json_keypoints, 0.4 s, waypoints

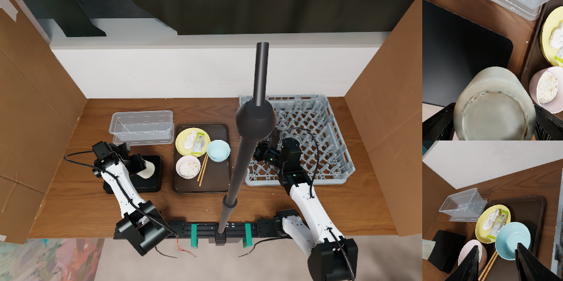R 297 -123 256, 73 61 -30, 38 -73 -56, 32. L 231 348 177, 45 -13 -88, 35 -89 31, 63. Camera -140 43 1006, 51 0 -86, -1 -100 0
{"right": {"points": [209.3, -196.2, 292.1, 287.0, -103.4, 271.1, 307.1, -141.8, 241.5]}, "left": {"points": [176.7, 362.9, 283.3, 245.4, 310.7, 190.1, 216.5, 384.6, 164.6]}}

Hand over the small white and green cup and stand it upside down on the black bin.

{"right": {"points": [179.9, -214.8, 267.1, 278.9, -146.1, 242.9, 294.7, -194.8, 228.2]}, "left": {"points": [171.4, 388.9, 270.2, 224.3, 387.4, 160.4, 208.6, 427.4, 160.7]}}
